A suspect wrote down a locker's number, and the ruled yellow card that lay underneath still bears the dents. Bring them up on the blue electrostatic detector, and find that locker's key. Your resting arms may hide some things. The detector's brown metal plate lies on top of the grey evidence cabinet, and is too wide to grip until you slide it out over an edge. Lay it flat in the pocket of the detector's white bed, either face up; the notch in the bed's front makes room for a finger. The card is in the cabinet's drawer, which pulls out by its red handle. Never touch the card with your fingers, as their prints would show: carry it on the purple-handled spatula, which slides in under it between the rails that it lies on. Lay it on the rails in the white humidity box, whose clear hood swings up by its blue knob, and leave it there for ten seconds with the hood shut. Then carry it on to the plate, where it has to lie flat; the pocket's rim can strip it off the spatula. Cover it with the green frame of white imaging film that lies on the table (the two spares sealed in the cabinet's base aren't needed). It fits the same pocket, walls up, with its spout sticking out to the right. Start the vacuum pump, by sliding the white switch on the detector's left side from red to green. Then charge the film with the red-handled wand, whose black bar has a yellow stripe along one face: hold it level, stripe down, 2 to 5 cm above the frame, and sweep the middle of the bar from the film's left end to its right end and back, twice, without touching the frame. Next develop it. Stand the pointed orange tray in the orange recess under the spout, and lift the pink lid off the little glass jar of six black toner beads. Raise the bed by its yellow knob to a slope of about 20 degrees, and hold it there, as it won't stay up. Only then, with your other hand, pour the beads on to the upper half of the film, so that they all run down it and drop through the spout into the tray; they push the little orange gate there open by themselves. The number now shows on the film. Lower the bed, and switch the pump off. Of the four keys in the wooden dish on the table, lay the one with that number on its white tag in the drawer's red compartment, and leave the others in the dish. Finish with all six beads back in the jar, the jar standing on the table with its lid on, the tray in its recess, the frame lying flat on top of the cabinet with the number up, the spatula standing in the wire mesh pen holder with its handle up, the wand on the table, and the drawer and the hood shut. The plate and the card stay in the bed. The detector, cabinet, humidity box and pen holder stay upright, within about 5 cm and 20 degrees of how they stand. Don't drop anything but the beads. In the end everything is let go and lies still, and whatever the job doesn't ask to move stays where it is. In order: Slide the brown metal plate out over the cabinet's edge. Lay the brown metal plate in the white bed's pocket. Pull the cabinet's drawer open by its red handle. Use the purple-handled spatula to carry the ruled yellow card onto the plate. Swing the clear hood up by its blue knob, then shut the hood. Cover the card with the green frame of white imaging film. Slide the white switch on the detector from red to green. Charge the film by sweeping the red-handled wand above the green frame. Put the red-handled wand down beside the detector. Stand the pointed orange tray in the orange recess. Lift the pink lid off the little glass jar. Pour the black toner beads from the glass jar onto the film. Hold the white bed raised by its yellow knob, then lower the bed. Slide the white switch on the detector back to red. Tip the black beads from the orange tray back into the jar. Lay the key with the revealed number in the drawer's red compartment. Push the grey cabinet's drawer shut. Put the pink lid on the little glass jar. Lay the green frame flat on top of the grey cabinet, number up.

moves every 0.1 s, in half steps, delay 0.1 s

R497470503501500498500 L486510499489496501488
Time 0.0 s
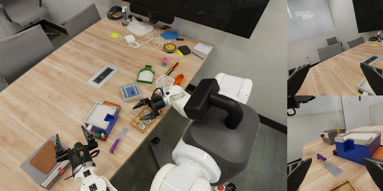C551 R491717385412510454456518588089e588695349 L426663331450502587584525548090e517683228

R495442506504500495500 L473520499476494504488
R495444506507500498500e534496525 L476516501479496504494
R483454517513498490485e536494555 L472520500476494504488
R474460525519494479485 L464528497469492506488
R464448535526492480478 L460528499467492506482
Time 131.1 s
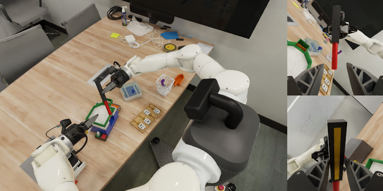C551 R447678390434505425457579543023e558642418 L443686363558510580555422470040e457652258

R491498492492500501490
R491498492490500502490
R492498494493500502490
R496498499
R497496500
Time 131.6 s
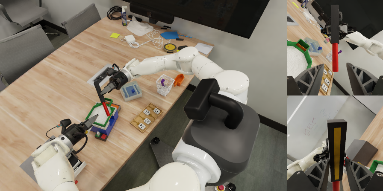C551 R446678388434500425456581538023e556644417 L443686363558510580555422470040e457652258

hold
hold
hold
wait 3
L517502524
L530504542499498502500
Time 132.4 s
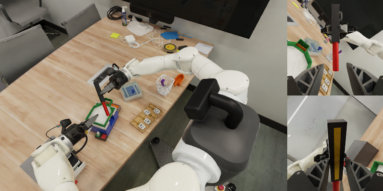C551 R445677388434499425456581538023e556645417 L443686363558511581556422470040e457652259

L532500536
L527500527
L523502526
L525502526
L518500519
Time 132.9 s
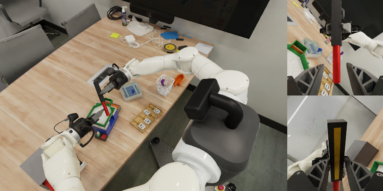C551 R445677388434499425456581538023e556645417 L449687371557512581556423471040e458654260

L515500517
L513500516
L513500513
L513500513
L513500513
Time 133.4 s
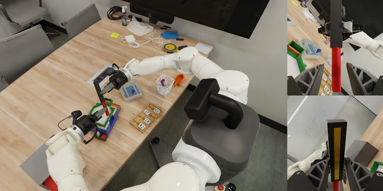C551 R445677388434499425456581538023e556645417 L452688375557512581556422471040e458655262

L511500512
L508498506500500500460
L505498504500500500460
L503498500500500500475
L503500500500500500485
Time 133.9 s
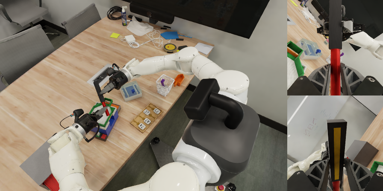C551 R445677388434499425456581538023e556645417 L453688377557512581557423471016e458655263

L503500500500500500485
L502500501500500500485
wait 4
R500502500500500500514
R500502500500500500514
R500500500500500500511
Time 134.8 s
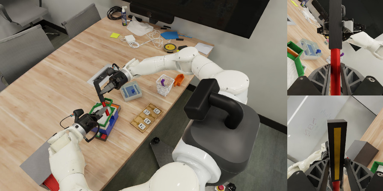C551 R445677388434499425456581538029e556645417 L453688377557512581557423472016e458655262

hold
hold
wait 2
R521500522
R540500545
R541504551
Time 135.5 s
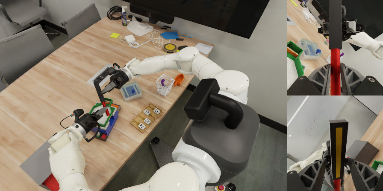C551 R448677391434498425455581538035e557644417 L453688377557512581557423472016e458655262

R539504544501506493500
R540502543503508487500
R533502532506514479500 L500502497487494503490
R523500516507520472500 L499502494474488507490
R525496507505520471500 L502494491471486510490
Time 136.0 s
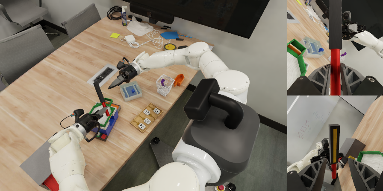C551 R457679402428510432470585544035e569640421 L453689377554519582559422480016e458654260

R524494509507520472500 L503492493471486510490
R522494508507520472500 L505494491471486510490
R522494508507518472500 L505492491471486510490
R522494508507518472500 L504492488471486510490
R521494509507520472500 L503494487473484511490
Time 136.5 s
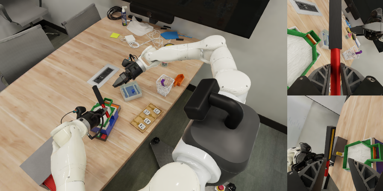C551 R462679405422535448503585552035e584632423 L453690374539547579566426511016e457649252

R525494510507520472495 L503496484473484511490e491462485
R531496512507520472495 L507494482473484511490e489458491
R542496518507522475500 L504498480472482513490
R550496525507524475500 L506500479472482513490
R559496529506524477500 L505498481473484511490
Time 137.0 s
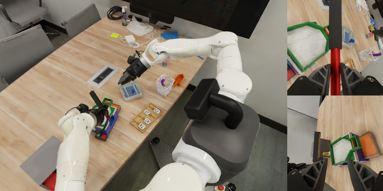C551 R471680410425558467536577553031e594627421 L453689369520570569568439541016e456642249

R560496531505522481500 L505498484477484510490
R545496524503516487500 L505498491485488509490
R547496525502516488500 L505500491487490507490
R557498531502518488500 L503502487484488507490
R562498535503520487500 L504502488482488509490
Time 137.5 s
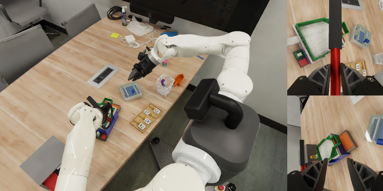C551 R485680417431570482557568547031e606625418 L453690365505582557565454560016e454638252

R560498533504520488495 L505506491482488509490
R560496533504520488495 L505508491482486509490
R565498534503520487500 L503510490482486509490
R538496520501512493500 L504506495491494505490
R536498522502512494500 L504512495491492505490
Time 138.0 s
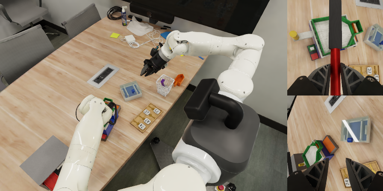C551 R500680426437578496571560537026e617624412 L453691363493590544560469574016e453636258

R551500529503516490500 L499520492487486507490
R559498532503518487500 L505520494485488509490
R539496521502512491500 L503514497489492507490
R514496508 L500522497488490508490
R503498500 L496532492486484511490
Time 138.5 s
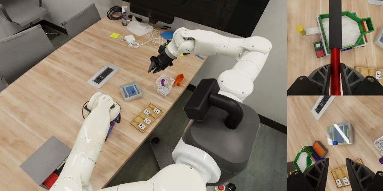C551 R511680432444583504580553529026e622625408 L453695361483593533554480582016e452635264

L501534493484486510490e496482540
L501520496491494505490e496472525
L495512496493494505490
L497516495492492507490
L500518497491494505490
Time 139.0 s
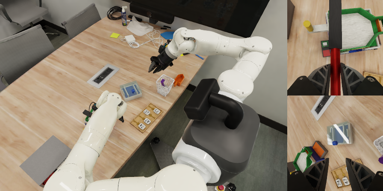C551 R511680432444583504580553529026e622625408 L453701360474594523547491588016e451633271

L500516497492494504490e498472524
L498514496495494503490e498464522
L493510497495496506490
L495512496493494505490
L497510495495494503490
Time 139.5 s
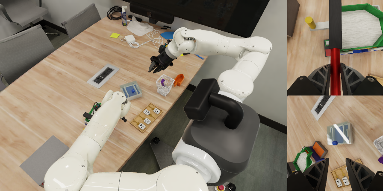C551 R511679432444583504580553529026e622625408 L454704360470594517543498590016e451629276

L497506497e500480513
L497504497e501478508
L494500498
L497502497
hold
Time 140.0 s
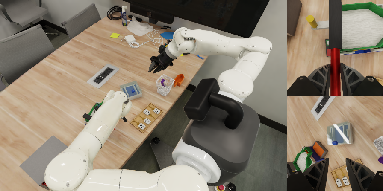C551 R511679432444583504580553529026e622625408 L453706360469594515541499591016e452627278

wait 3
R527500514501508496500 L500498497497500500490
R554500528502516488500 L499496494
R564498536503520487500 L499494492
R538498520502512494500 L501496493e500472503
R539500521501512493500 L509498515e504474527
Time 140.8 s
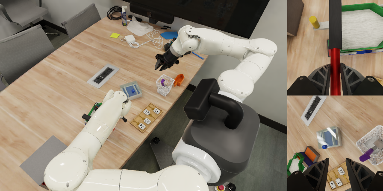C551 R521680437451586511586547521026e626625405 L453705359469594514541500591016e452626279

R553500530502516488495 L511498534
R564498539503520487500 L516500544
R540498524502512494500 L510500529
R540504524501514493500 L513500531
R555508531503518487500 L516502541
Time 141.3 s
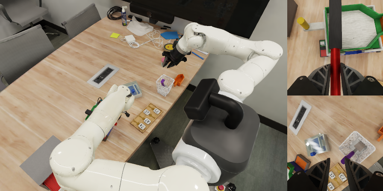C551 R533680443460590518592539510022e630625401 L456705366468594514541501591016e453623287

R559510535503520487500 L519500546
R556520532501522486500 L518500548e518498553
R559530532501526483500 L520500555e523500557
R547528525500520487500 L515500545
R542538521500520487500 L515500545
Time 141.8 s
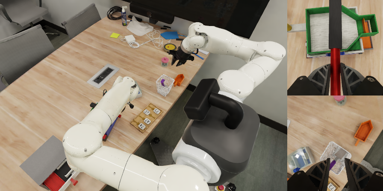C551 R547684451476593526596527492022e631624399 L460705378468594514541501591016e458624299

R544552522500524484500 L520500552
R533546514499518486500 L519500544
R527552511500518487500 L517502542
R526562513500522487500 L518502548
R524562509497518487500 L519500546
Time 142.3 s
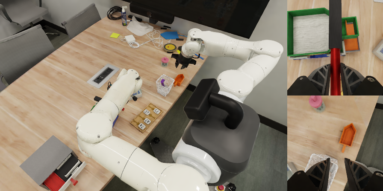C551 R556695456492595530595517474022e629624401 L464705390468594514541501591016e463625308

R522562510499520486500 L503500500
R524568512500522487500 L489500460
R522564508500520487500 L483500451
R524564509499520486500 L483500451e474502459
R522568510499522486500 L483500448e472502455
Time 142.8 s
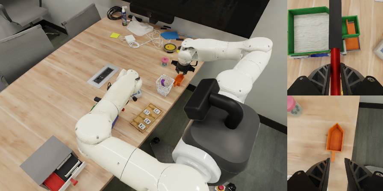C551 R561711459508595529589506455022e623624407 L463705387469594513541501591016e462625306

R522564510499520486500 L486500453
R515536504499510492500 L484500446
R506510502 L477498436
L485500455
L487500456
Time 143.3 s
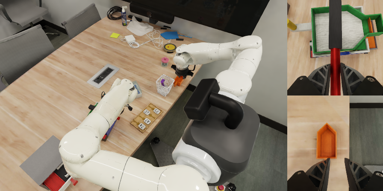C551 R564720460518595527584500446022e617625412 L458705373469594513541501591016e455624293

L482500442
L484500453
L487500456
L481498444e492484447
L484500453e493482461
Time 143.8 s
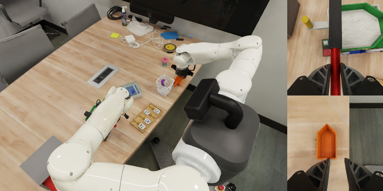C551 R564720460518595527584500446022e617625412 L454705361469594514541500591016e453623283

L505500509
L521500553
L518500545
L518500545
L522500556
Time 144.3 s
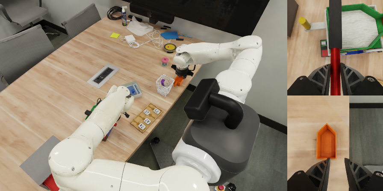C551 R565720460518595527584500446022e617625412 L455705365468594513541501591016e453622286

L519498544
L516500544
L520502558
L520500545
L516500544
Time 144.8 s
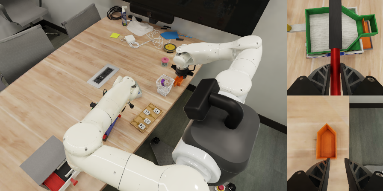C551 R565720460518595527584500446022e617625412 L460705378468594514541501591016e458623299

L520500558
L520500545
L517500542
L520502558
L520500545e530520539
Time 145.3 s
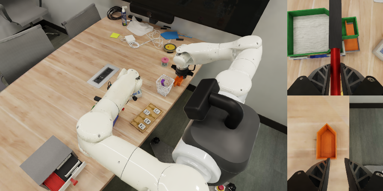C551 R565720460518595527584500446022e617625412 L464705391468594513541501591016e463625308

L499500486e492512488
L481502444
L486502457
L486500457
L482498442
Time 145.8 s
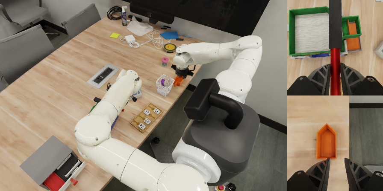C551 R565720460518595527584500446022e617625412 L463705386469594513541500591016e461626305

L482500455
L487500459
L482500442
L484500456
L489500463
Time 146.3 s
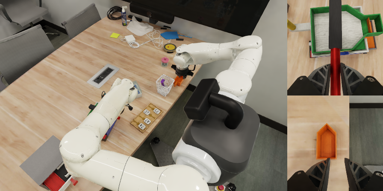C551 R565720460518595527584500446022e617625412 L458705373469594513541501591016e456624294

L487498459
L484500453
L492500475e495484483
L495500481e497484487
L493498477
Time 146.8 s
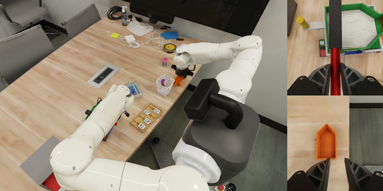C551 R565720460518595527584500446022e617625412 L455705365469594514541500591016e453623286

L493500477
L494500482
L496500486
L496500486
L497498487
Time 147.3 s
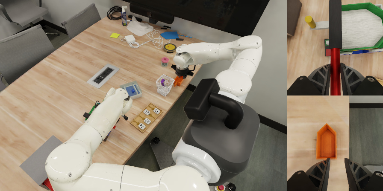C551 R565720460518595527584500446022e617625412 L454705361469594513541501591016e452621282

L497498487
L498500490e500488497
L496500492e501488498
L498500493
hold
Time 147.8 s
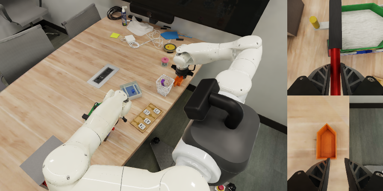C551 R565720460518595527584500446022e617625412 L453705359469594514541501591016e452620279

hold
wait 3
R505526507 L524500480497514500490
R510554513 L547500461496530499490
R511544506 L538500469497522497490
R511538506 L534500468497522497490
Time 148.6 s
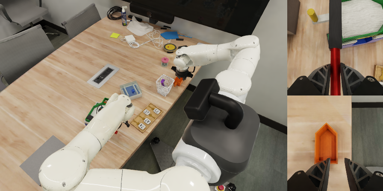C551 R566726462517594528584500446022e615626413 L458705354471594515551502586016e452619275

R506544512 L543500460498532496490
R510548510 L543500453498538496490
R508542509 L535500454498538499490
R505524504 L524500455498536499490
R503508500 L518500455498536499490
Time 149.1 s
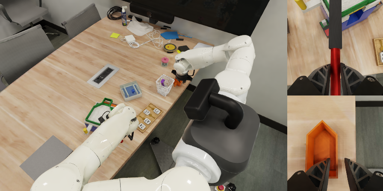C551 R568736465518594528584500446022e611628415 L468705344479595521575502566016e452617263

R498500499500500500478 L514498457501536498490
R498500499500500500478 L514500457501536498490
R498500499500500500491 L512502456500534500490
L513504459500534500490
L504520470503534500490e519528441
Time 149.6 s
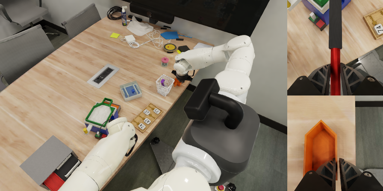C551 R568736465518594528584500446003e610628415 L471705333488595527593501537016e455618247

L494536479503534500490e518534453
L485556490501528498490
L474566500503524500490
L477560500500518500490
R500492500 L476560501500516500490
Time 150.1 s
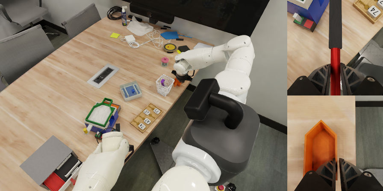C551 R568736465518594528584500446003e611628415 L468716331496594533600501510016e457624240

R500484500 L474564510502518501490
R499480502 L474566507500516500490
R497484503 L482546503500510500490
R499484502 L487538500499506502490
R500484503 L493536502
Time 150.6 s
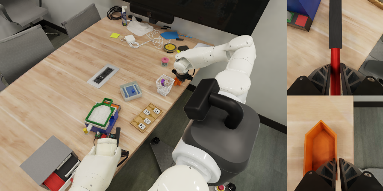C551 R568733464518594527584500446003e612627415 L463729332500594534600501497016e455627244

R500486503 L494534501500504500490
R497488503 L494528501
R499488502 L496524499500502500490
R499490502 L497518500
R500494503 L498514499
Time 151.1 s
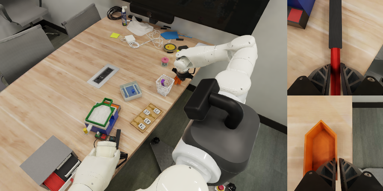C551 R568731464518594527584500446003e613627414 L462736333501594535600501494016e454630248

L500512500
L500514500
L498514499
L498514499
L500510500
